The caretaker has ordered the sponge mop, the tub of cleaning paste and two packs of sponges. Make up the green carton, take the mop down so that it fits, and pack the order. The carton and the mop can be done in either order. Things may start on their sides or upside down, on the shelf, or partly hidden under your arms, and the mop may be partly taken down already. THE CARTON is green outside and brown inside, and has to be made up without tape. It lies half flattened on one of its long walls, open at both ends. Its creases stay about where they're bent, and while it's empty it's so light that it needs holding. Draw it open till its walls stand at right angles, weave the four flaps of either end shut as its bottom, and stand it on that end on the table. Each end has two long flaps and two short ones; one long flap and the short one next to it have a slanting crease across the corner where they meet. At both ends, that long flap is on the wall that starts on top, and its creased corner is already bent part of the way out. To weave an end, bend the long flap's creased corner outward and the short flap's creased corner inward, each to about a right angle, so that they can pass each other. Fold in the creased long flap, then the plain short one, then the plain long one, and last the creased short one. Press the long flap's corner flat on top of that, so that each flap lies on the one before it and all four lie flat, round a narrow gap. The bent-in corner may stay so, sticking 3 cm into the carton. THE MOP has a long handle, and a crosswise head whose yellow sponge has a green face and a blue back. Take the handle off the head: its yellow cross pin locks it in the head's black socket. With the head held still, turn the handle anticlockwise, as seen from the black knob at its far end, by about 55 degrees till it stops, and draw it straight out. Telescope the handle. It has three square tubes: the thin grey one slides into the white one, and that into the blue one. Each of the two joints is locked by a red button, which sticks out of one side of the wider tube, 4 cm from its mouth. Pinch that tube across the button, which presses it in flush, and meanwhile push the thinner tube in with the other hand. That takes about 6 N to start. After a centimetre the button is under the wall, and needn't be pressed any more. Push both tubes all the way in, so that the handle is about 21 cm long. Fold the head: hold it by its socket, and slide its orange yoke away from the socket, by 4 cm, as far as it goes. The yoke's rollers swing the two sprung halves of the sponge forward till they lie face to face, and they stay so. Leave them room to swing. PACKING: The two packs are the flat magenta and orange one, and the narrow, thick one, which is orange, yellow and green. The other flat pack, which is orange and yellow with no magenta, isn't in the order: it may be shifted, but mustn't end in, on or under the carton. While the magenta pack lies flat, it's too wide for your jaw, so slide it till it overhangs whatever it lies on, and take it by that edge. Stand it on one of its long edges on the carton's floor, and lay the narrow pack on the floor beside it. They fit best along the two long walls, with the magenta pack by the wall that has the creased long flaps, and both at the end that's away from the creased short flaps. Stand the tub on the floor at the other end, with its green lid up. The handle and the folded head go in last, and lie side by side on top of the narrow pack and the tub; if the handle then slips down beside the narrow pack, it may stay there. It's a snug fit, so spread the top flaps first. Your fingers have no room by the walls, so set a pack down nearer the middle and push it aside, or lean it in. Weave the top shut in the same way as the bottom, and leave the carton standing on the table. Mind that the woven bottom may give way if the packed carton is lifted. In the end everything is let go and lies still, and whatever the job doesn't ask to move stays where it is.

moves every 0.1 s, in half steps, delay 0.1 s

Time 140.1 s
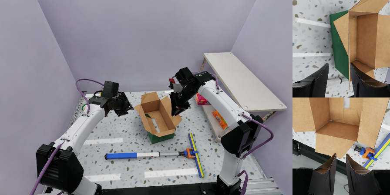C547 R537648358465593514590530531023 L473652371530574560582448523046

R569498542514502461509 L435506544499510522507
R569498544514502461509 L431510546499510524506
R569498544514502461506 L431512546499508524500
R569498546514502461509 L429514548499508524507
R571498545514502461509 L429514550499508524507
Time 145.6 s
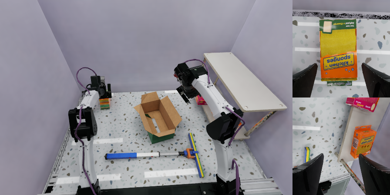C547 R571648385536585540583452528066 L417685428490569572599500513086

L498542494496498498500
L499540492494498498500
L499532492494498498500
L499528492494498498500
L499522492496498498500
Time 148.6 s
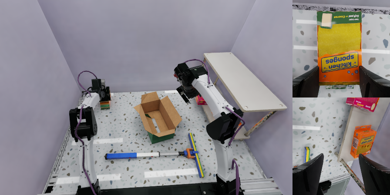C547 R571648385536585540583452528066 L417691427490570571599499515064

L500498500500500500507
L504452498
L506406496
L531370484
L552344475506500498500
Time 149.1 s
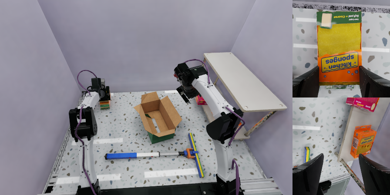C547 R571648385536585540583452528066 L417688426490571569599499515064

L577346455
L569370460506500498500
L577362459510500499500
L573366454510498499500
L578370443506496498500
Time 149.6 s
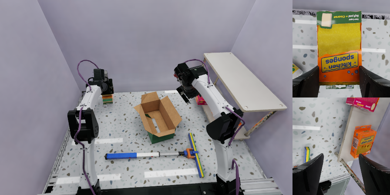C547 R571648385536585540583452528066 L429669422491570571599498514064

L582362437506494498500
L592354436508494499500
L567376452508496499500
L569378448510494499500
L572386438510494499500
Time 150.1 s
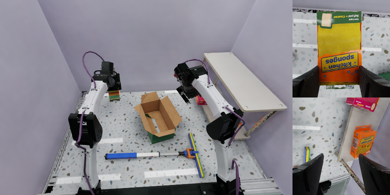C547 R571648385536585540583452528066 L446651414492570571599496515064

L574402433508492499500
L584406431512494499500
L586410435514496497500
L551428451512494499500
L543450453508492499500
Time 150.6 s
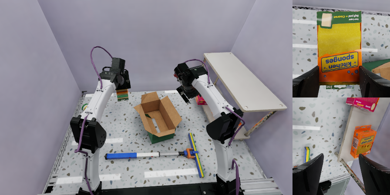C547 R571648385536585540583452528066 L463640404493567574599494515064

L547472451504492500500
L560480444504492500500
L551476449504496500500
L557466447508496499500
L553460451510494497500
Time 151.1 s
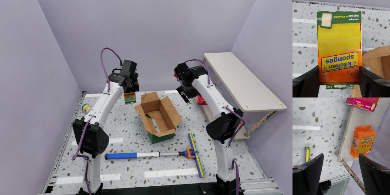C547 R571648385536585540583452528066 L474641398492568573599494516064

L556464445510490499500
L541466456510492499500
L551470451508494499500
L549472451506494498500
L556472445508492499500
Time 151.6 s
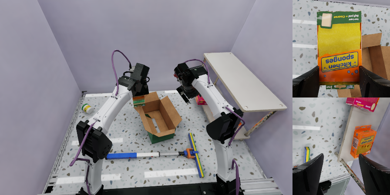C547 R571648385536585540583452528066 L487640391492566574598492517064

L539470454508492500500
L547470453508494499500
L545470453508492499500
L553470451508490499500
L538468462508492499500
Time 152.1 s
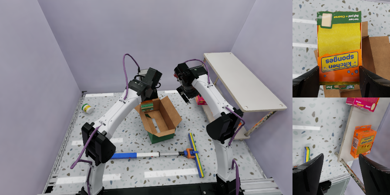C547 R571648385536585540583452528066 L498640383493566575598491517064

L548472463508492499500
L550490465506492502500
L552500463504490504500
L544504469502492504500
L538512468500492506500
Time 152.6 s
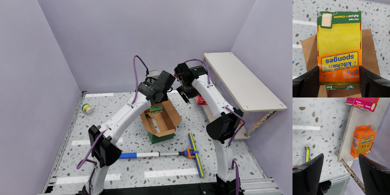C547 R571648385536585540583452528066 L512637375494563577598487517064

L521514477500490506500
L513514483500488506500
L509514485500490508500
L509510485501492508500
L509506485501494508500
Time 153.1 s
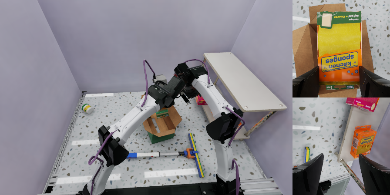C547 R571648385536585540583452528066 L517640372492565576597488521064

L507504486502494506500
L505502490502494506500
L503504490502494506500
L503504490501496508500
L499502490501496508500
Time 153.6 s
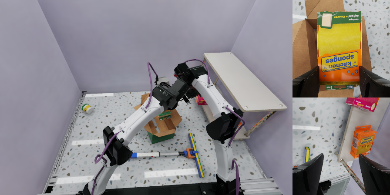C547 R571648385536585540583452528066 L520642371491565575597488523064

L497498492503498508500
L492496496504498506500
L492494498504498506500
L492494498504498506500
L492494498504498506500
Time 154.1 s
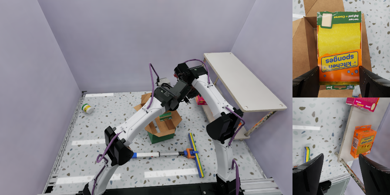C547 R571648385536585540583452528066 L521643370490565575597489523064

L492494496504498506500
L494496496
L494498496
L494498498
L494500498
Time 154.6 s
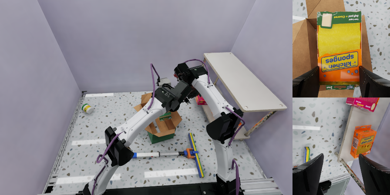C547 R571648385536585540583452528066 L521642370488564576597490523064

L496500498
hold
hold
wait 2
L500528498492496494500
L502560498485492489500
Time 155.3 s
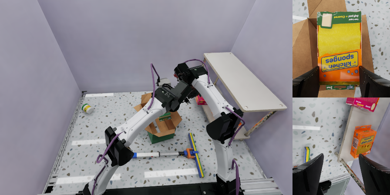C547 R571648385536585540583452528066 L520643369487564576597492524064

L504574496483490485500
L514574499484490475500
L518568505486488469500
L517552509490488465500
L521548511496492462500
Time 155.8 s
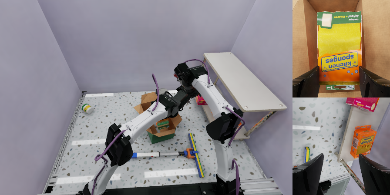C547 R571648385536585540583452528066 L519661367482573566596497529064

L523552509502496460500
L527544510504498460500
L535538514508498460500
L541528521510498463500
L537526518510500467500
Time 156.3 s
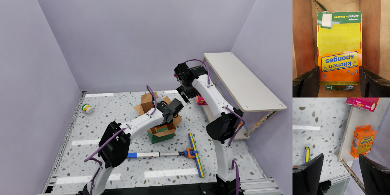C547 R571648385536585540583452528066 L518677365487577562594490533064

L533518516508500470500
L529504516508500474500
L529494514507500476500
L525492510507500478500
L522494505505500480500
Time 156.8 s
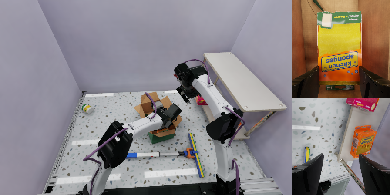C547 R571648385536585540583452528066 L520685365492576564593483533064

L522494501503500482500
L524492501503500482500
L524494499503502484500
L522498497503502486500
L520494497503502486500
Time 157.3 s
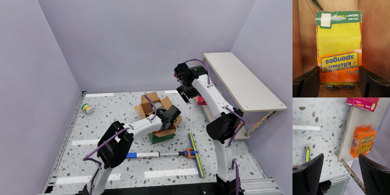C547 R571648385536585540583452528066 L520688366493576565592481533063

L518490499501502488500
L518486499501502488500
L516486499501502488500
L516486499501502488500
L516486499501502488500
L516486499501502488500
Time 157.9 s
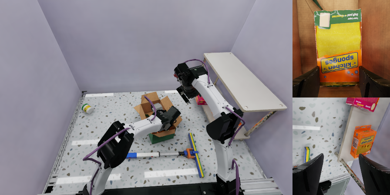C547 R571648385536585540583452528066 L521688365493576565592480533063

L514486501501502490500
L510490501500500494500
L506494500
hold
hold
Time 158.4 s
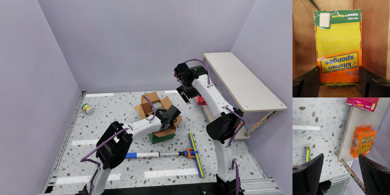C547 R571648385536585540583452528066 L523687365497576565591475533063

L500500502500500500514
L500498502502500500513
L500498502500500500510
hold
hold
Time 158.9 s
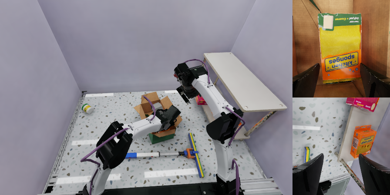C547 R571648385536585540583452528066 L523687365497576565591475533076

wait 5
L501474488
L500448474
L494414476501510510500
L489388479501518518500
L482378493502528528500
L470386500500536540500
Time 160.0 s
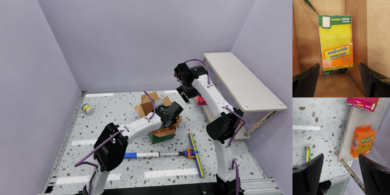C547 R571648385536585540583452528066 L525674364500575566592474529076

L444402502495536548500
L424408505493532552500
L403442510489518545500
L387474517486504537500
L381504519484494531500
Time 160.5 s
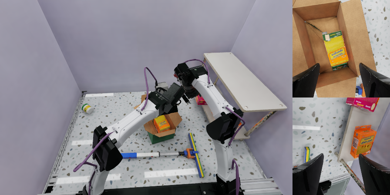C547 R571648385536585540583452528066 L520647367502571570598485512076

L409512508485494523500
L419492509489494513500
L421476509494492508500
L411462514496490506500
L425466511496490504500
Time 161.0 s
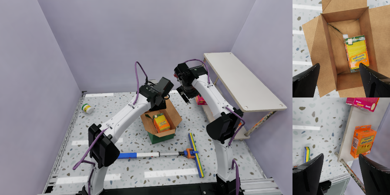C547 R571648385536585540583452528066 L502646371490575565598496520076

L425466513496490504500
L425474511494490504500
L415476513492490503500
L427486509494492504500
L423486509494492504500
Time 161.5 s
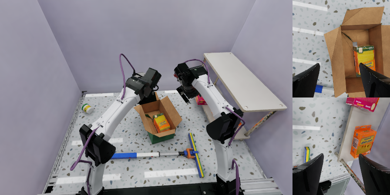C547 R571648385536585540583452528066 L490640375486575565596494528076

L425484509496492504500
L413484515496490504500
L429488514496492504500
L425490513498492504500
L425492513498492502500
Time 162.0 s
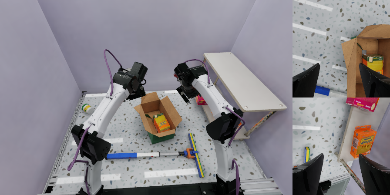C547 R571648385536585540583452528066 L476636379480575563593494536076

L413492517500490502500
L429498516500492502500
L429506520500492502500
L432514524500494502500
L420520529500492502500
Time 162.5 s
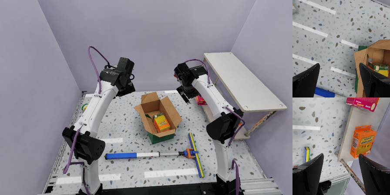C547 R571648385536585540583452528066 L463632381476574563590493543076

L432520526500492502500
L430514528502492502500
L434510528504494502500
L422512533506492500500
L430514526504492502500
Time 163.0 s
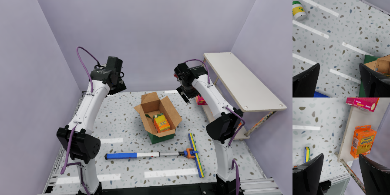C547 R571648385536585540583452528066 L449633385471572562586492550076

L430512528504492502505
L432512530504494500505
L420512533506492500500
L430514530504494500500
L430518532504494502500
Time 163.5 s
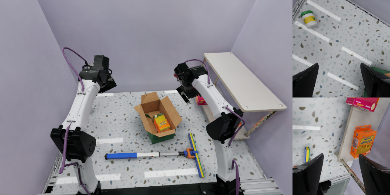C547 R571648385536585540583452528066 L434632389466570563582489557081

L434522534502494502500
L421524539502492500500
L432526534500492500500
L427530542500492500500
L429532548502494500500
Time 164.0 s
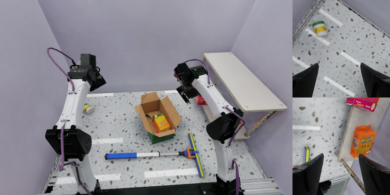C547 R571648385536585540583452528066 L420631391460567562576487563081

L417532553502492500500
L429532546500494500500
L429544544500492500500
L433558542498492498500
L425568545496488498500
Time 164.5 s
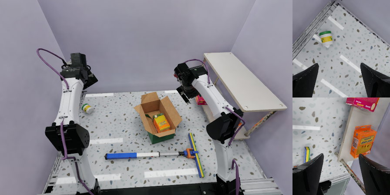C547 R571648385536585540583452528066 L407632396456566561572484568081

L427592544492486496500
L437610540488486495500
L452620533486486493500
L468598526490490493500
L475612520486488493500
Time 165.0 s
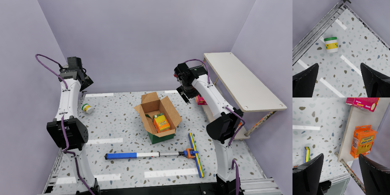C547 R571648385536585540583452528066 L398643400453569556566486573081

L477624517484488493500
L477640515483486491500
L477624513482488493500
L475628510482486493500
L473628508482484493500
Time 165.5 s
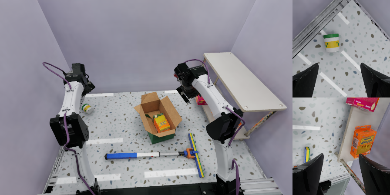C547 R571648385536585540583452528066 L397655401454574550563487577081

L474632506482484493500
L474624502482484495500
L474620498482486497500
L476608497484486497500
L476600497486488497500
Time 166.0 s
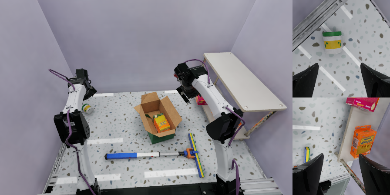C547 R571648385536585540583452528066 L396668403455578543559489580081

L476596497486488497500
L476594493484488499500
L478588493484490499500
L479582491486490499500
L478576493488490499500
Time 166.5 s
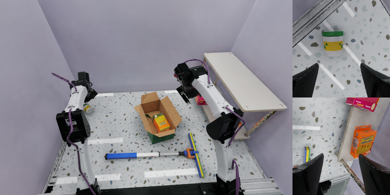C547 R571648385536585540583452528066 L395675403455580540556491582081

L478572493488490499500
L478574493488490499500
L479572491488492499500
L479562491488492501500
L481552491490494501500
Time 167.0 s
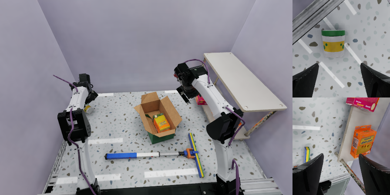C547 R571648385536585540583452528066 L395679403455581537555492583081

L481550491490494501500
L480550493490494501500
L480550493492494501500
L482546493492494501500
L488530495496496502500
L494514496
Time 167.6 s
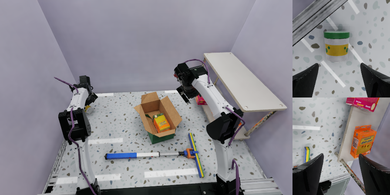C547 R571648385536585540583452528066 L393685403454582533553495585081

L500506496
L502502498
L504498498
L504494500
L502494500
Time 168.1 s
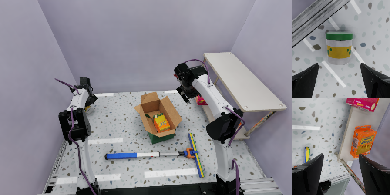C547 R571648385536585540583452528066 L392686402454582533552496585081

L502494500
L504494500
L504494500
L502494500
L502496500
L492516505496502496500
L483532511495504492500
L477544515493506490500
L475552512491508487500
L484548503489508487500
L492538501491508489500
L498528504495508492500
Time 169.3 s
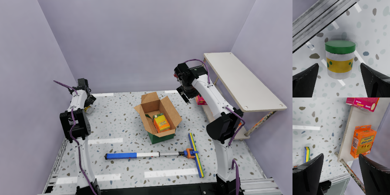C547 R571648385536585540583452528066 L388693405456585530551496586081

L498524508496508494500
L496524508496508494500
L491528509496508496500
L492528507496506496500
L492528505496506496500
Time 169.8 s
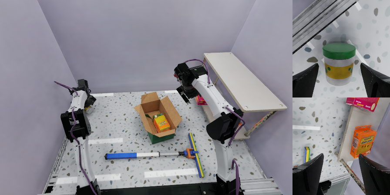C547 R571648385536585540583452528066 L387696406457585530552496585081

L494520506498506496500
L496514506498506496500
L496508506500506496500
L498508508500506496500
L498510506500506496500
L498508506500506496500
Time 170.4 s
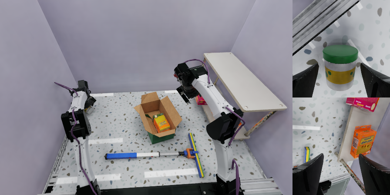C547 R571648385536585540583452528066 L387697406458586530553496585081

L498508506500506496500
L498506506
L500504504
hold
hold
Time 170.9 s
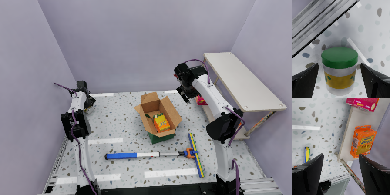C547 R571648385536585540583452528066 L386699406460586531555495584081

hold
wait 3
L502498500500498500494
L502498500500498500494
L502498500500498500489
L502500498498498500489
